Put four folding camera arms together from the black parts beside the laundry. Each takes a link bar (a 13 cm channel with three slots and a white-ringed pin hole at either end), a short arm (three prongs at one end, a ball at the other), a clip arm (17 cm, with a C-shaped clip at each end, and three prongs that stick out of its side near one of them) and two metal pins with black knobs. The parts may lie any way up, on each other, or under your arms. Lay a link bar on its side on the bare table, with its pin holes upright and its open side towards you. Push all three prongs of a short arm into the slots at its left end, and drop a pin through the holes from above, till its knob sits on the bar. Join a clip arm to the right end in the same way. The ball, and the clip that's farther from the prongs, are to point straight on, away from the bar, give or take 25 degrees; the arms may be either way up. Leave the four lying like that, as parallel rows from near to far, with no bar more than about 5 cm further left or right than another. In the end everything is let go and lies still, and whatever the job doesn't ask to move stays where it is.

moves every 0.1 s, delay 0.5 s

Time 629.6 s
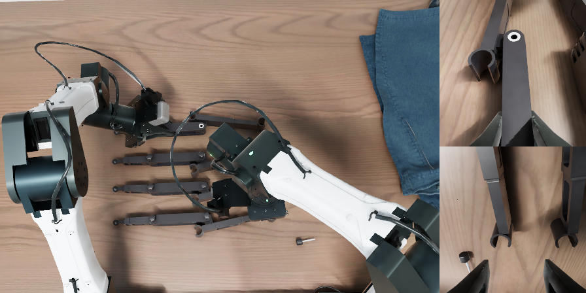C570 R519706295514599497491504600039 L467720342580559500501498400019

R520506487505501490500
R518505490505501491500
R517505492505501492500
R516505492504501493500
R516504492504501493500
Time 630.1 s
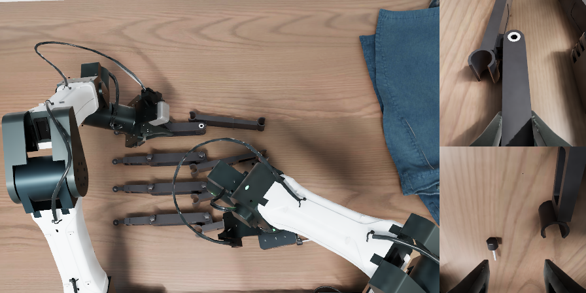C570 R526710285528596499487505599039 L467720342580559500501498400019

R515504492504500493500
R514503493504500494500
R513502496503501495500
R512501498503501496500
R511501499502501496500
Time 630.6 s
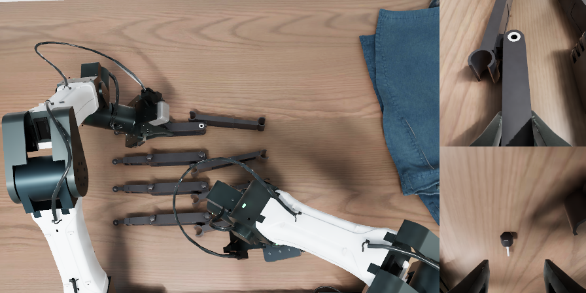C570 R530712281535594502486503599039 L467720342581559500501498400019

R510501499502500496500
R510501499502500496500
R510501499502500496500
R508501499502500497500
R504500500
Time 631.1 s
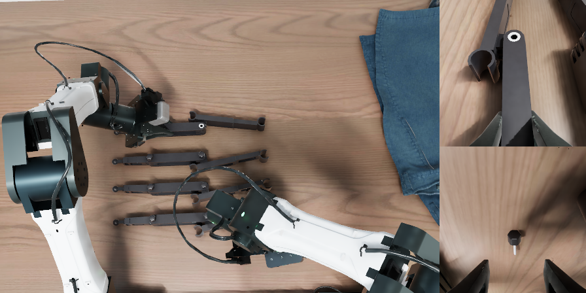C570 R531712279538593503486502599039 L467720342581559500501498400019

R502500500
hold
hold
hold
hold
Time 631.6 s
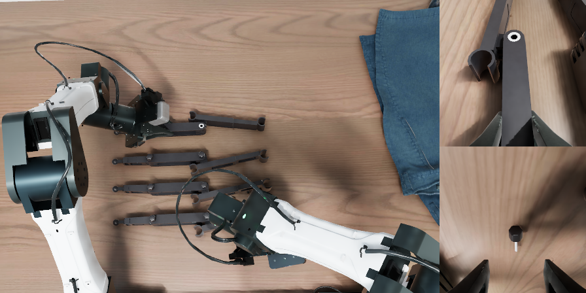C570 R533713279540592505486501599039 L467720342581559500501498400019

R503503500
R506506501499498500500
R508508500
R509509500498499498500
R508510500
R507511501
R507513502
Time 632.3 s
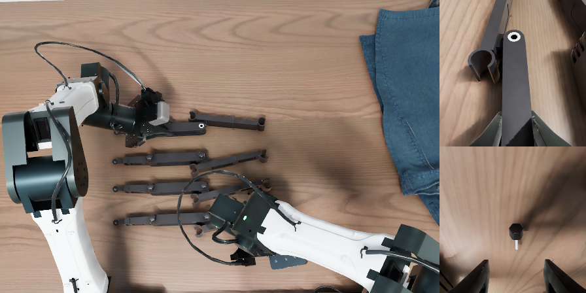C570 R534713279541591505486500599039 L467720342581559500501498400019

R507512501498500498500
R506511501497499497500
R505511501497499497500
R504512502498499498500
R504512503
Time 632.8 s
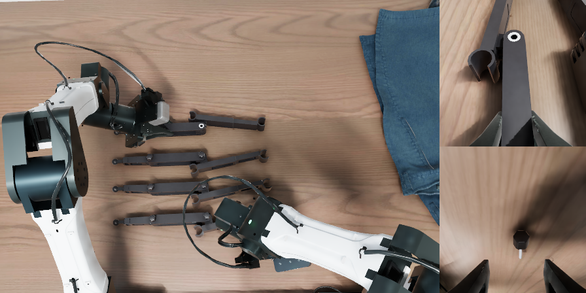C570 R536717278540591506485500599039 L467720342581559500501498400019

R505511502498500498500
R505508501498500498500
R506506500497500497500
R505505500497500497500
R504505501498500497500
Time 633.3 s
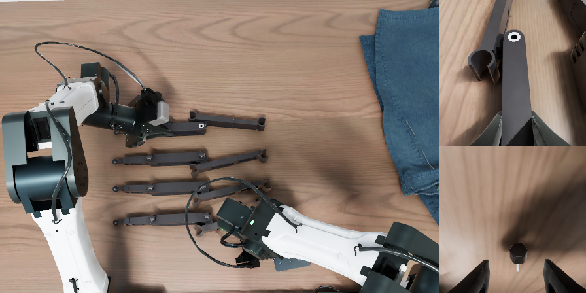C570 R536720279539592507484499599039 L467720342581559500501498400019

R504505501498500497500
R503503501
R501502501
hold
hold
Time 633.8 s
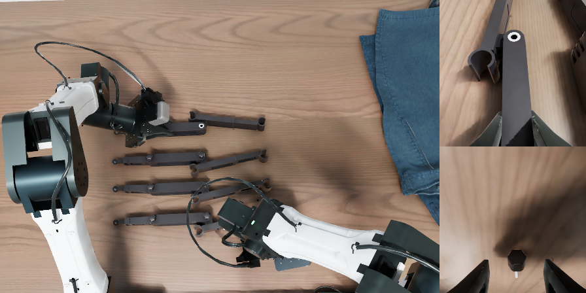C570 R536721279539592507484499599039 L467720342581559500501498400019

hold
R499502501
R499505501
R500504500
R501503499
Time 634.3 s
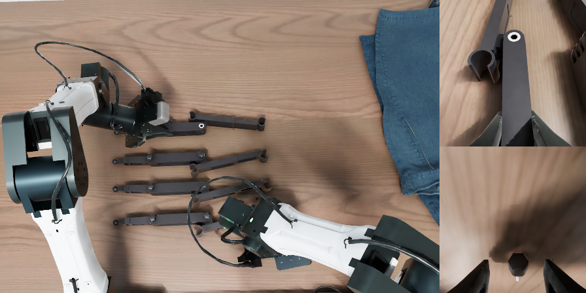C570 R537722279541591506484501599039 L467720342581559500501498400019

R502502499499500500495
R502502499499500500495
R502502499499500500494
R502502498499500500494
R501502498499501500494
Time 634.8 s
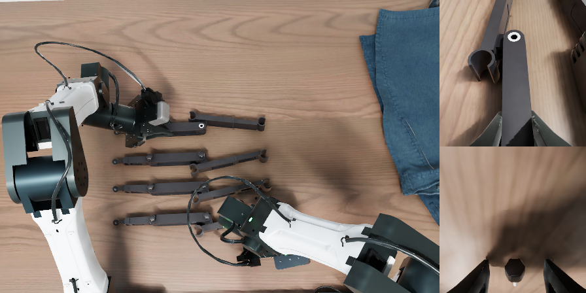C570 R536723280540591506484500599039 L467720342581559500501498400019

R501502498499501500494
R501502497499501500494
R501502497499501500494
R501502497499501500494
R501502497499501500494
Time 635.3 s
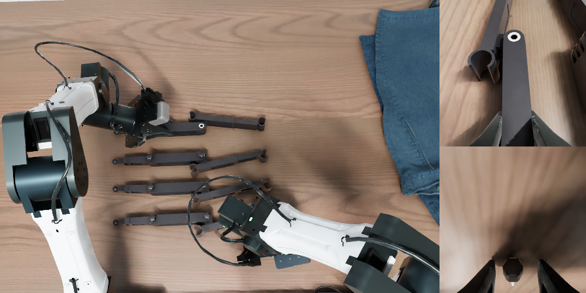C570 R536723280540591507483500599030 L467720342581559500501498400019

R501502497499501500494
R501502497499501500494
R501502498499501500494
R500502498499501500495
R500502498499501500495
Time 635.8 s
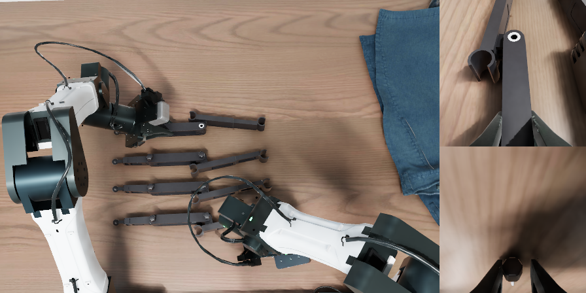C570 R537723280541591507483500599019 L467720342581559500501498400019

R500502498499501500495
R497496500500501502495
R495489501501501503507
R493481502502500505500
R489473505503500506500
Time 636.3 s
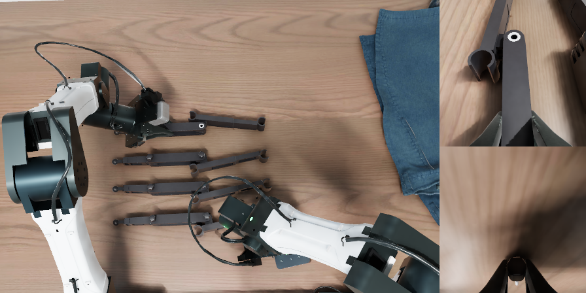C570 R537723280541591507483500599012 L467720342581559500501498400019

R486459512505503509500
R484450518506505510500
R486459521501508512500
R488472522495509512500
R483484524491508516500
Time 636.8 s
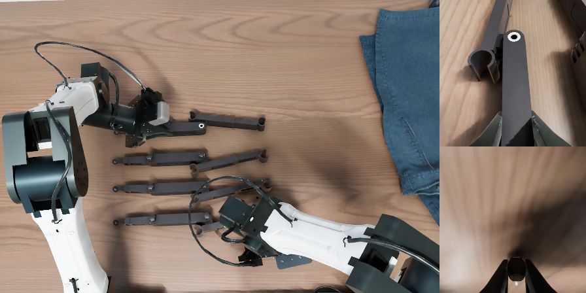C570 R537721280541591507483500599012 L467720342581559500501498400019

R475490526490505520500
R469493527491503523500
R466492527492502526500
R464491527493502527500
R464490527493502528500
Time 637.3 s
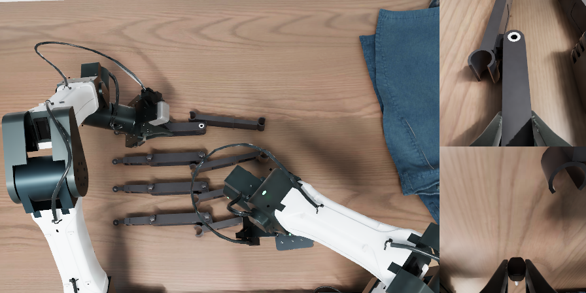C570 R535709287533594503495499600012 L467720342581559500501498400019

R463490527494501529500
R462488528495500529500
R461487528496500530500
R460486529497500531500
R460485528498499531500
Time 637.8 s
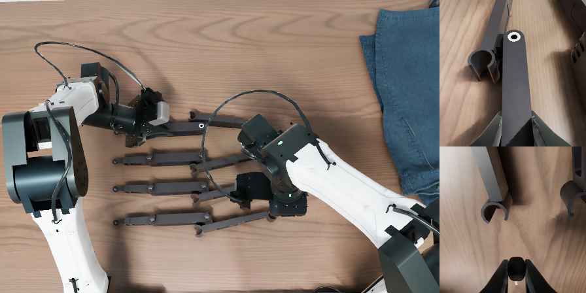C570 R528709298508599490504510599012 L467720342581559500501498400019

R460484528499498531500
R460483529500498531500
R460482529501498531500
R461481530501497531500
R461480529502497531500
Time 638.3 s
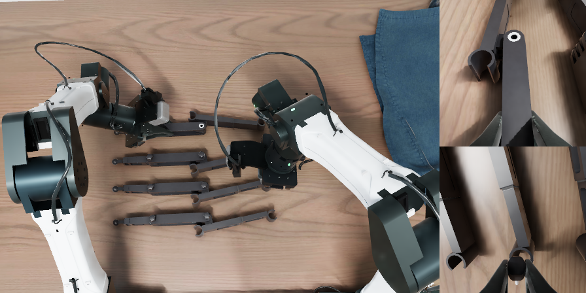C570 R518710311475596485505516599012 L467720342581559500501498400019

R461479530503496531500
R462478529503496531500
R463478529504495530500
R468478524503495527500
R473479519502496523500
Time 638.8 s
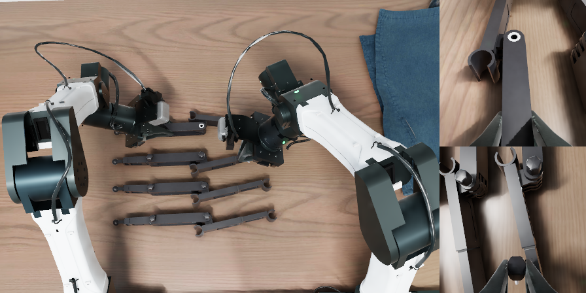C570 R506711323444582487500516599012 L467720342581559500501498400019

R477478515502496520500
R480479512502496517500
R482480511501497515500
R485482509501497513500
R487483508500497512500
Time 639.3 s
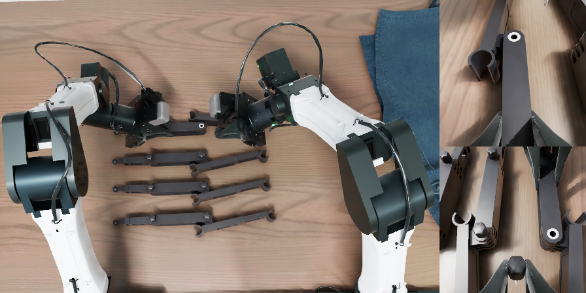C570 R494711336421561490493507600012 L467720342581559500501498400019

R489484506499497510500
R490487505500498508500
R491489505501498507500
R492493504501498506500
R494495501500498505500
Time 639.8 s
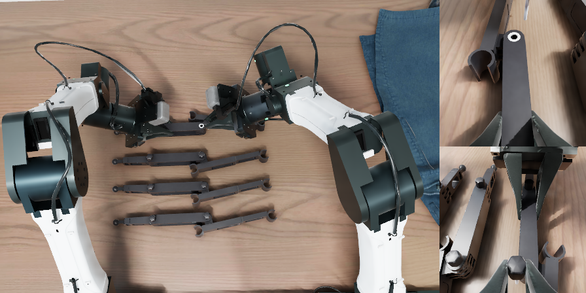C570 R489709341412548491490500600012 L467720342581559500501498400019

R495494500499498504500
R496492498498498503500
R496492498498498503500
R496492498498498503500
R496492498498498503500
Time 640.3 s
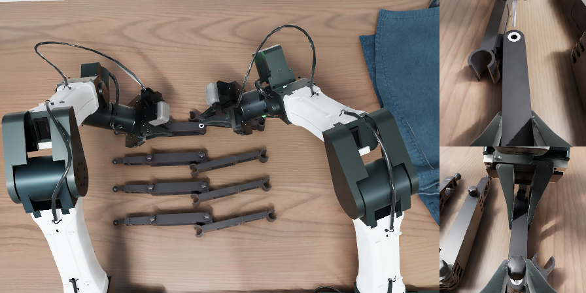C570 R487709343410542492489496599012 L467720342581559500501498400019

R496493499498498503500
R497494500
R497495501
R498496501
R499498501
